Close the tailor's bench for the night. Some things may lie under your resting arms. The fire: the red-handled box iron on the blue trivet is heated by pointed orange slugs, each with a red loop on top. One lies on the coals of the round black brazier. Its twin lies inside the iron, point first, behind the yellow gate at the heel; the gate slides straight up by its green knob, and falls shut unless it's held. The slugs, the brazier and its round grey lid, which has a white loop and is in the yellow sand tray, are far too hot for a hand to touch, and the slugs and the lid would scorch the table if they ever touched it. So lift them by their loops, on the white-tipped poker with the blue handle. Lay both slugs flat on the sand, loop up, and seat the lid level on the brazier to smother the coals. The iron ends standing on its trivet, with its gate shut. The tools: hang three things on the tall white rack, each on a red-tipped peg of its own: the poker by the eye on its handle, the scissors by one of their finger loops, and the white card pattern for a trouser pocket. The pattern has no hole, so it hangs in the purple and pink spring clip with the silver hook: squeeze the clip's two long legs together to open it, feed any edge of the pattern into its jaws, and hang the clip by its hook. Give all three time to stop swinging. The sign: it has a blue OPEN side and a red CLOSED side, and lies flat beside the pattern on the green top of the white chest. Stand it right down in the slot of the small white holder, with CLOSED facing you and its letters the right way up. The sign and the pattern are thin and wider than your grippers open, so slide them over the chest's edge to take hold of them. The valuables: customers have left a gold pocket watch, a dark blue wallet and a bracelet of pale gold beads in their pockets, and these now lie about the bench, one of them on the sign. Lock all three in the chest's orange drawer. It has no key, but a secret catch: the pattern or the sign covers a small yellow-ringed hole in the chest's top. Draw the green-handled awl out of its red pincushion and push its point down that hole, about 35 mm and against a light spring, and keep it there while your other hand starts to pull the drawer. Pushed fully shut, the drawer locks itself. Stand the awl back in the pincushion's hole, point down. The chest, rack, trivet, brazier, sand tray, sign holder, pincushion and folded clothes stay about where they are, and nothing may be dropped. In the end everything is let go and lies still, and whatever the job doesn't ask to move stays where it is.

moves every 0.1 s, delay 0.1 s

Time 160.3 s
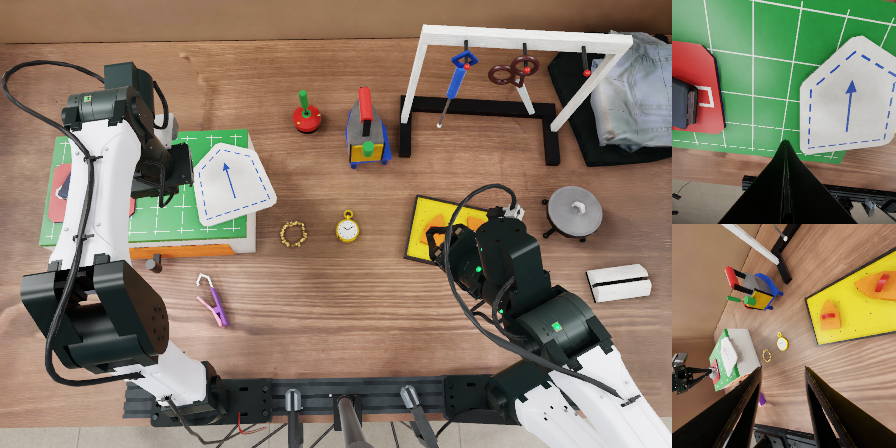C571 R539681307463568563564568464042 L434687330499600503599500516000

R479515502501507508500
R474514506503507509500
R467518505504506510500
R480518502501506506500
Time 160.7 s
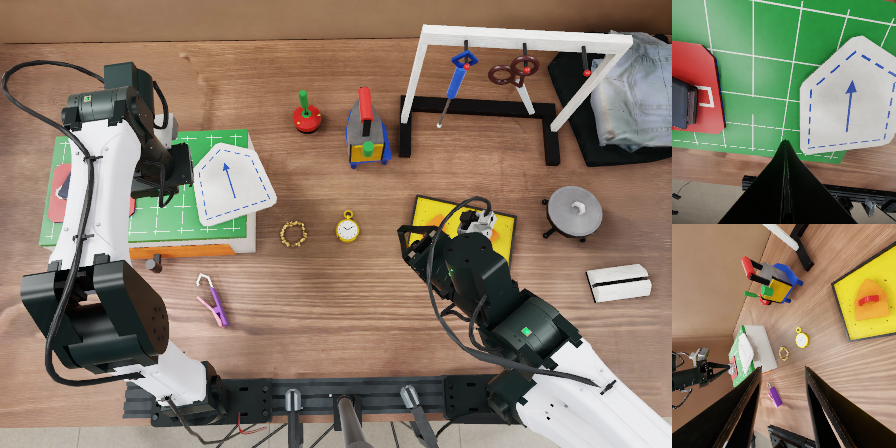C571 R528682309455558568554578469042 L434687330499600503599500516000

R481518502501507506500
R475514505504506509500
R468516505504505510500
R482519502501506505500
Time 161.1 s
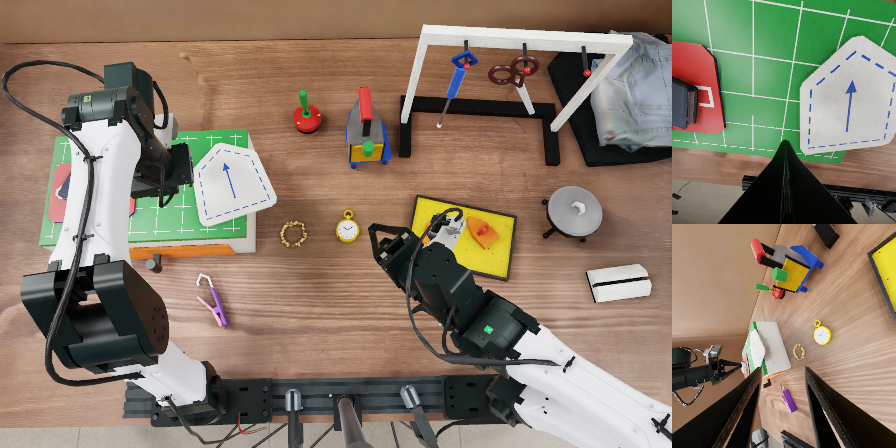C571 R516685310450549572544586473042 L434687330499600503599500516000

R482518502501506505500
R475515505504506508500
R468518505505505509500
R482520502502504504500
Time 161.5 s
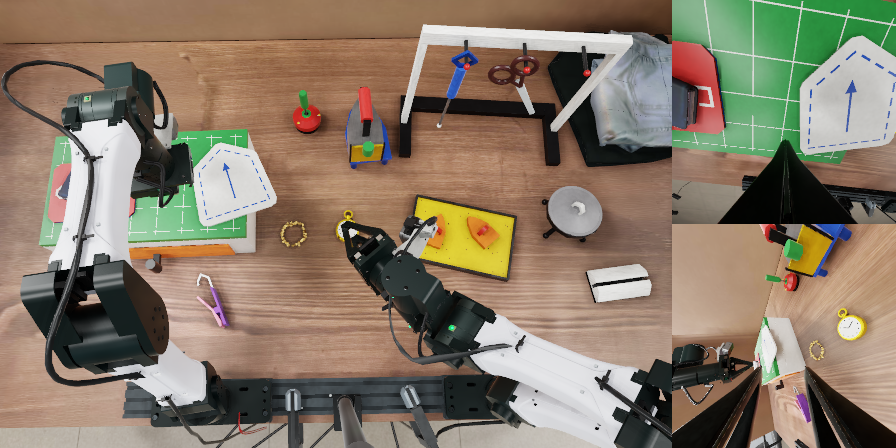C571 R505687312446538575533592478042 L434687330499600503599500516000

R483520502502505504500
R476514503504504508500
R467519503505504509500
R478514503503504505500
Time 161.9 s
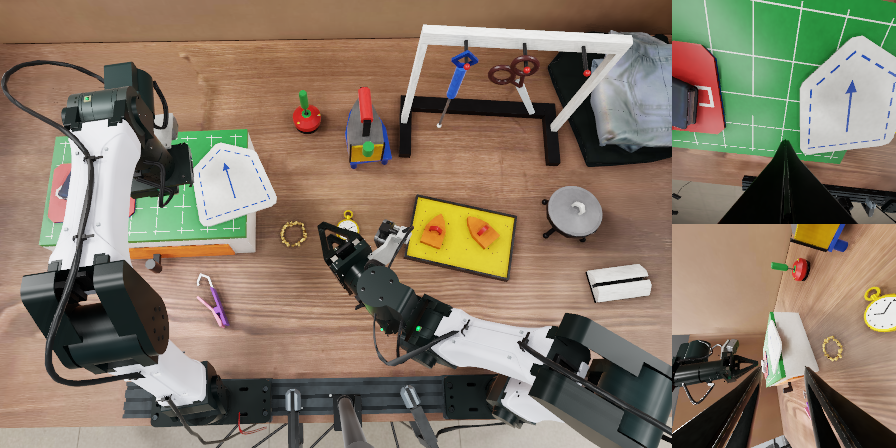C571 R495692313443528578523596483042 L434687330499600503599500516000

R475509505503504506500
R470500508506504511500
R465503507506503511500
R472509505504503507500
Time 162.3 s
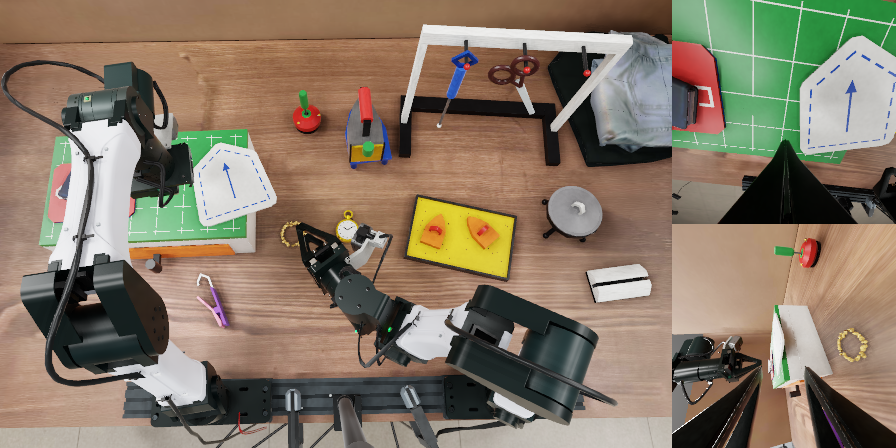C571 R485695315442518580514598488042 L434687330499600503599500516000

R480505508503503505500
R485502511502503504500
R488500512501503503500
R490500512501502502500
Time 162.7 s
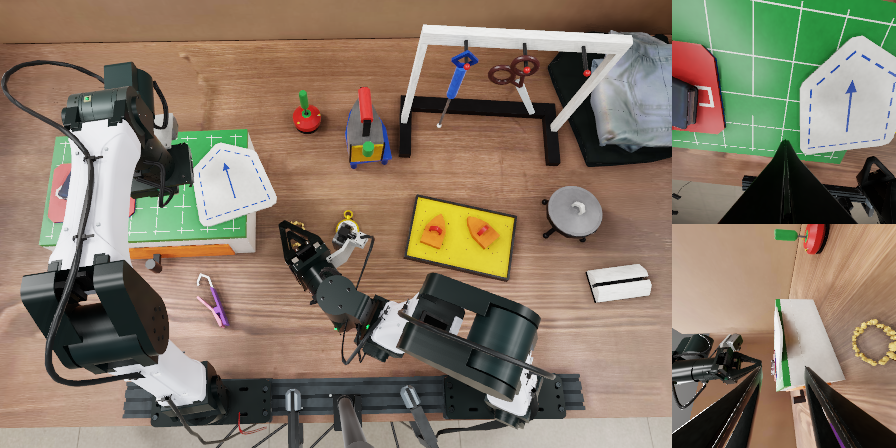C571 R478697317442513581509599491042 L434687330499600503599500516000

R492500511501502502500
R493501510
R495501511
R495501511501502502500
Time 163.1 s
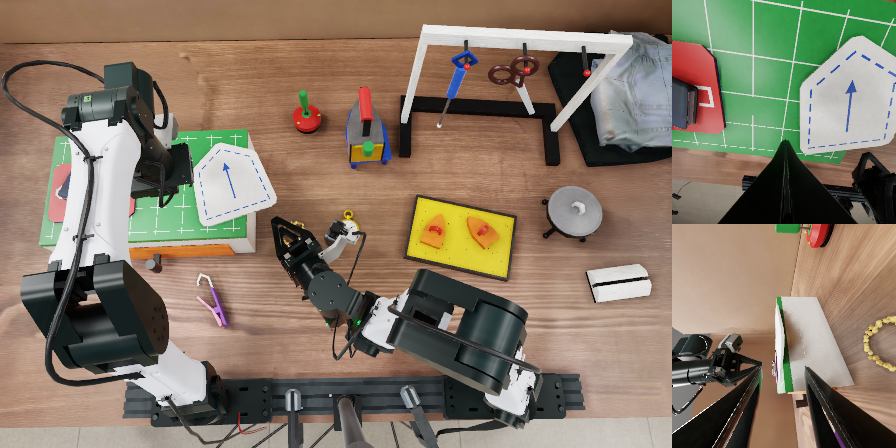C571 R475697319442511581507599491042 L434687330499600503599500516000

R494502510
R496502507
R498500506
R499500505
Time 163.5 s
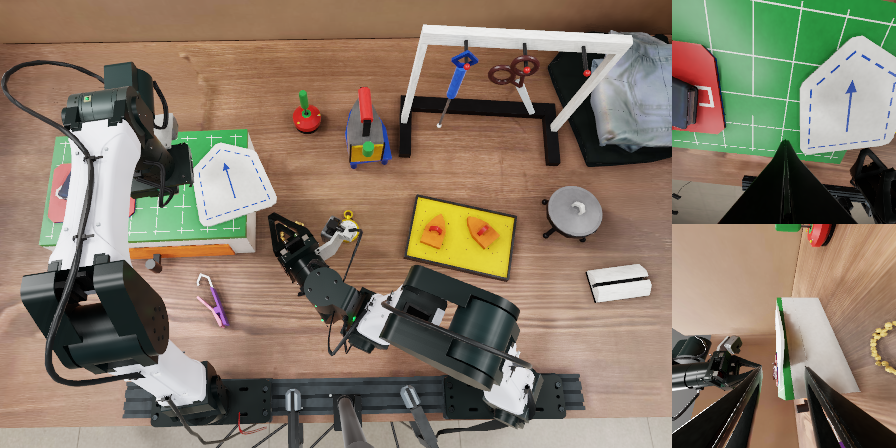C571 R474698321443511581507599492042 L434687330499600503599500516000

R499500504
R499500504
R498500504
R499500503
R500500502
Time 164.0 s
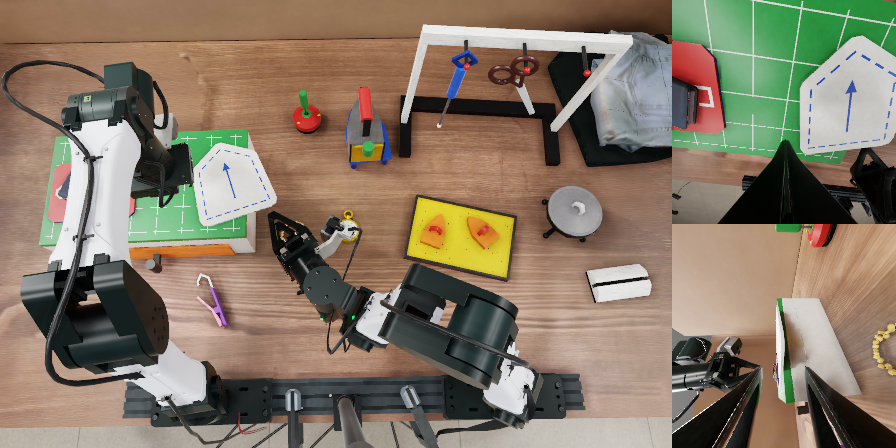C571 R474698322443510582506599492042 L434687330499600503599500516000

hold
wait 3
R495500507
R491500513
R492500511
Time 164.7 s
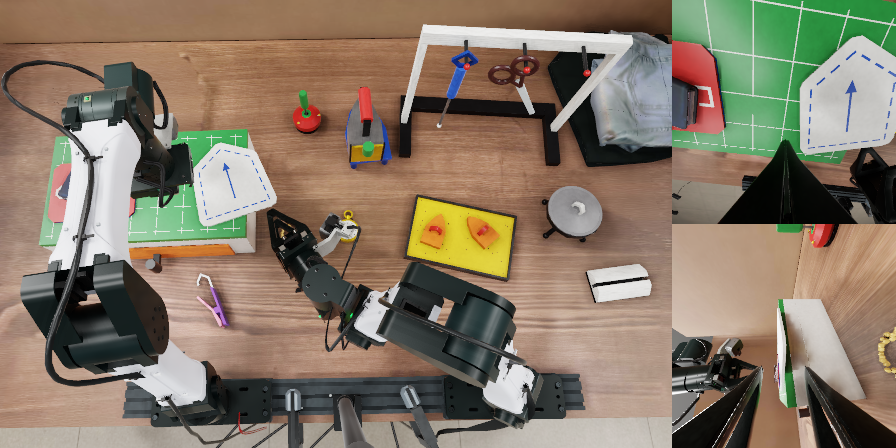C571 R473697323444509582505600493042 L434687330499600503599500516000

R492504509
R492505507
R491506508
R494505505
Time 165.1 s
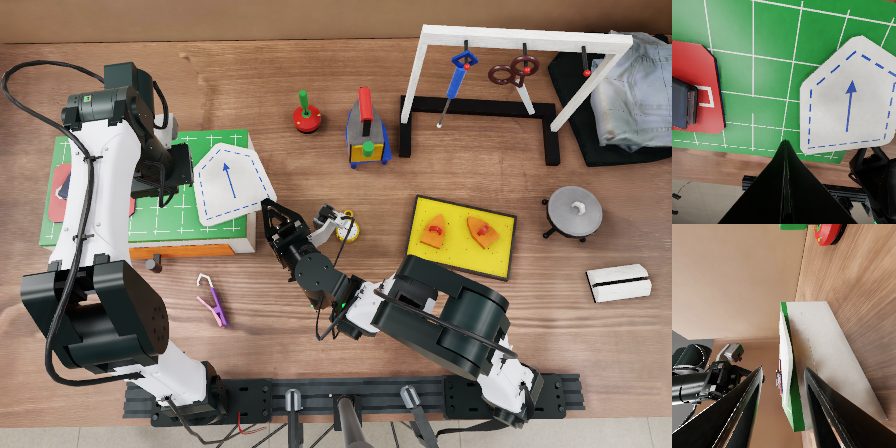C571 R471696328445508583504600493042 L434687330499600503599500516000

R495505504
R495505504
R494505506
R494505506
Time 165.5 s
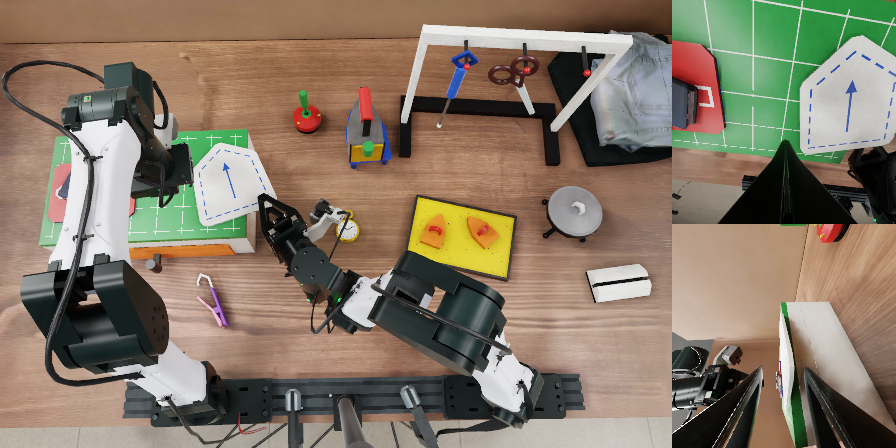C571 R469697330445508583504600493042 L434687330499600503599500516000

R495505504
R497505502
R498505500
R499505499
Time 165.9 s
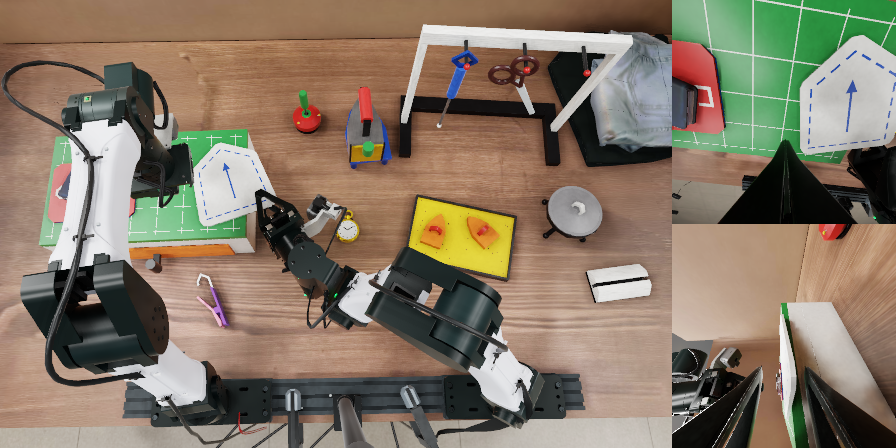C571 R468697331445508583503600493042 L434687330499600503599500516000

R499505499
R499505499
R499504499
R499502499
